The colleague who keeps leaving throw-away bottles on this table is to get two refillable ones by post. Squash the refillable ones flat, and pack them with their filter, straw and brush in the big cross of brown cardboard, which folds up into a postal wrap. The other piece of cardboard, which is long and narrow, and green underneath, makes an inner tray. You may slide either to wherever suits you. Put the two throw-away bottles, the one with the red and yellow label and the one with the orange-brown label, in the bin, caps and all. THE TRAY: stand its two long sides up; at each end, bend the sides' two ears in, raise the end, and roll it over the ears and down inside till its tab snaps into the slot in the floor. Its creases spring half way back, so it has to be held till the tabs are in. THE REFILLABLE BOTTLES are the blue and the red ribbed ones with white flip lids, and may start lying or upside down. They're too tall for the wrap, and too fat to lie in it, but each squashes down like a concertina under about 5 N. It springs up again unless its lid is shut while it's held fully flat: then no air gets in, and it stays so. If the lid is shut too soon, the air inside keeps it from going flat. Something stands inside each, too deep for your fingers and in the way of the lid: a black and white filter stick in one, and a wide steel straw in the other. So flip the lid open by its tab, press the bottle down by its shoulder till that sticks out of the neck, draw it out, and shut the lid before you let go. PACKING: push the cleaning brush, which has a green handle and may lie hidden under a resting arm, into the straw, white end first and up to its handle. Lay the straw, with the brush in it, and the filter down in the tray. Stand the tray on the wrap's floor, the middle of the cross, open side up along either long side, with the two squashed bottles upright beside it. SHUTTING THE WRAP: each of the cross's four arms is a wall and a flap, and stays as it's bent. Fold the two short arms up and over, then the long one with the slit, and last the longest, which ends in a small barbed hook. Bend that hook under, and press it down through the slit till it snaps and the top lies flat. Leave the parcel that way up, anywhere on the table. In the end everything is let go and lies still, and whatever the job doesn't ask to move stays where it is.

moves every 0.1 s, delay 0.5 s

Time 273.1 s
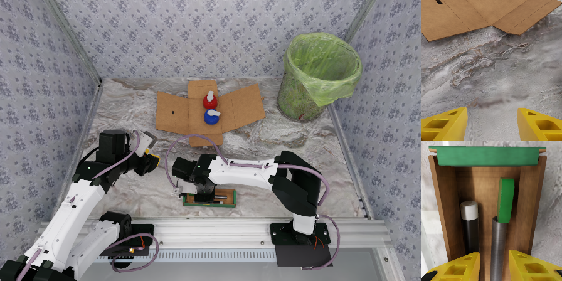C560 R492706313495600501502499600023 L445679342539573556583499444041

R502484501500501501500 L505504494500505501506
R505470503501502502500 L511507489500511502506
R505461504501503503500 L514509485499514502500
R517457510504508507500 L518513479498518503506
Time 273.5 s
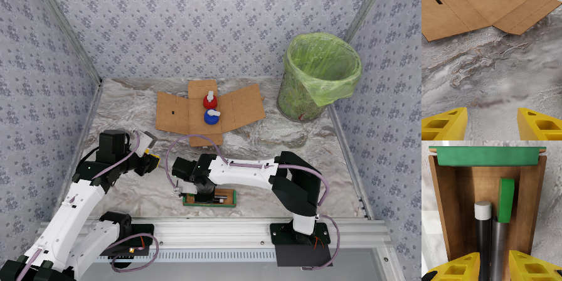C560 R492706313495600501502499600023 L445679342539573556583499444041

R526458516506513511500 L519517475497521503506
R526468514506513510500 L516518475496518503500
R529477516506515510500 L515521472495519504506
R528483517506516512500 L516522469494521504506
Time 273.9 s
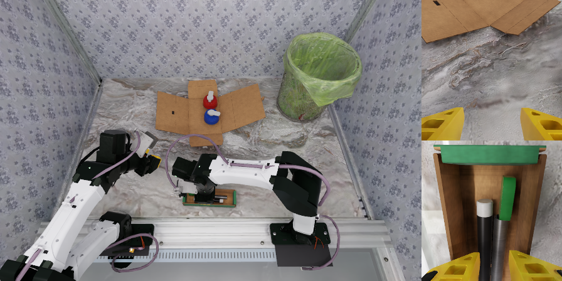C560 R493704313495600501503499600023 L447679341541573555580500440046

R523487515506514511500 L513522471494518504500
R523482518507516513500 L513523470493519504506
R521480521508517516500 L514525468493520505506
R519483517507515514500 L513523470493518504500
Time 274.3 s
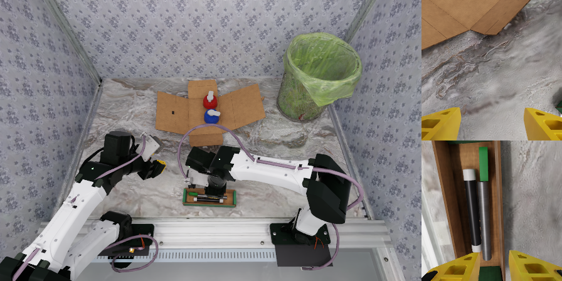C560 R501694317486599507513495599023 L451680338547573549570503428055

R523481520507516515500 L513524468492519504506
R522481520507515516500 L512524467492520505506
R520483518506514515500 L510523469492518504500
R521481518506514516500 L510524467492519505507
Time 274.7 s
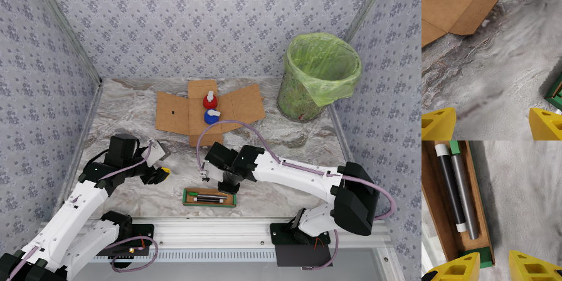C560 R512692321480597514527492596023 L456682334553574541556506418063

R520480518506513517500 L511524466492520505507
R517482515506511516500 L510522468492518505500
R520481517507512516500 L509523466492519505500
R520480518508511517500 L509523466492520505500
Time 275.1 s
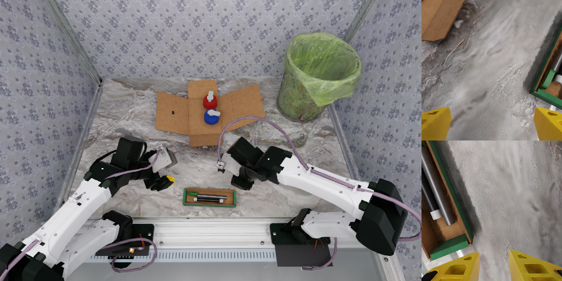C560 R524690326474593525544488589023 L461686329556577531541506409069

R516482516507509515500 L507522468492518505500
R516481517508509515500 L506522467492518505500
R513481516508507514500 L505520468492517504500
R514481516509508514500 L505519467492517504500
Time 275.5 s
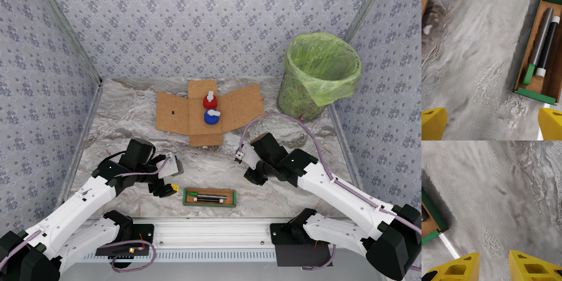C560 R533687331469589534559490580023 L465689324558579521526506404075

R506482513508504511500 L502517473493513504500
R501482511508502510500 L498513478494509503500
R501483511508501510500 L495511482494505503500
R504483511508502509500 L495511484494504502500
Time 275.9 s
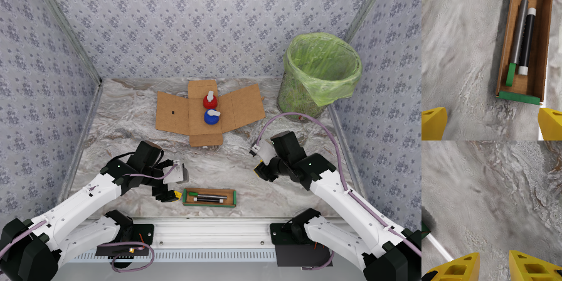C560 R543685335467584543572493569023 L470692319558581510510505401075

R503483510508502508500 L495510484494504502500
R500483510508501508500 L494510484494504502500
R500484509507500507500 L495509486494503502500
R500484509507501507500 L496506488495502502500
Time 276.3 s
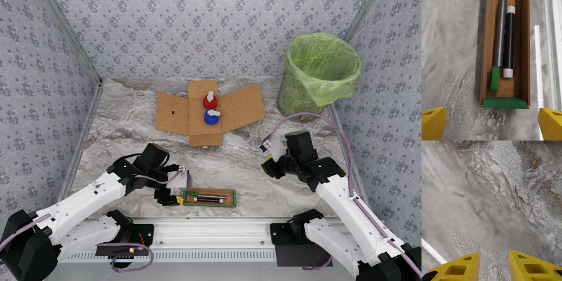C560 R548683338466580549578495562023 L471694316557582504502504400075

R500484509508500507500 L497504492496501502500
R499484509508500507500 L498502495
R497485508507499506500 L498501498
R494485507507498505500
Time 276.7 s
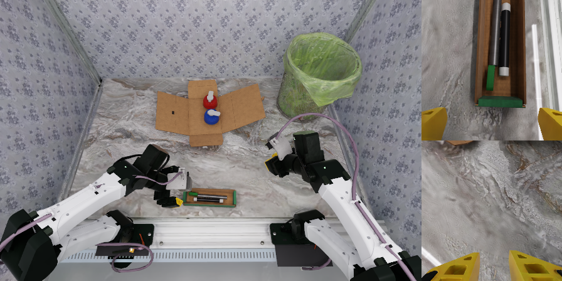C560 R552682339466578553581497558023 L471695314557582501500502400075

R493486506506497504500
R493486506506497504500
R493486506506497504500
R493486506506498504500
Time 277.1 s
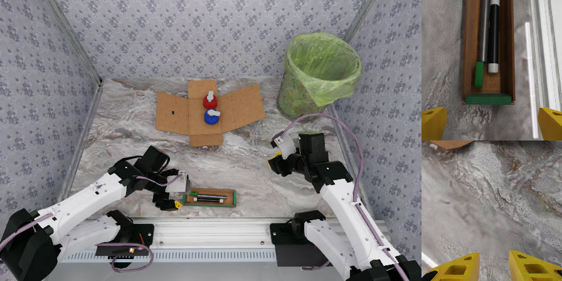C560 R554682340466576555584498555023 L470696312555583498499498400075

R495487506506498504500
R496489505505499503500
R498492503503499502500
R499496502
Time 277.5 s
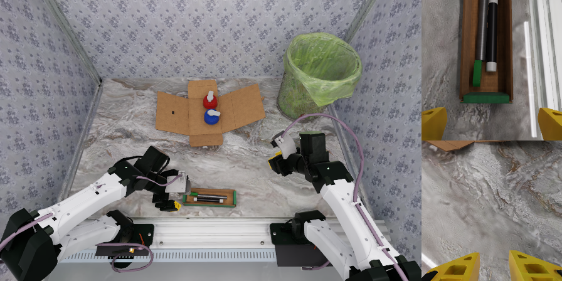C560 R553682340465576555583498555023 L470696312555583497499498400075

R500497501
R500497501
R501498501
R501498501
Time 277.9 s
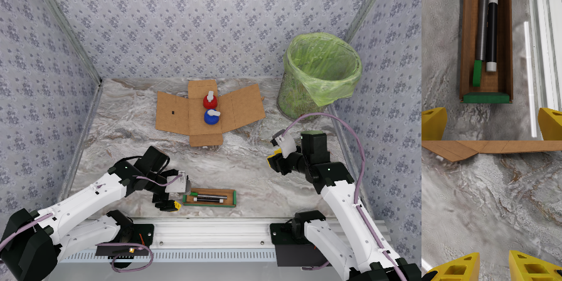C560 R552679341461572558582498557023 L470696312555583497499498400075

R501498501
R500498501
R500498501
R500498501
R500498501
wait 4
L507508504501501499500
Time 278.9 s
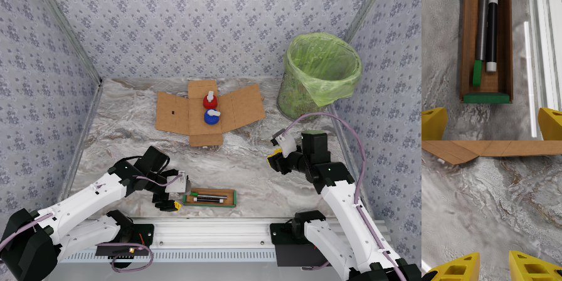C560 R552678342461571558582499557023 L470696312555583497499498400075

L512516507
L513516507
L513516506503500498500
L512514505504499498500
L511515505504499498500
L509515506503498499500
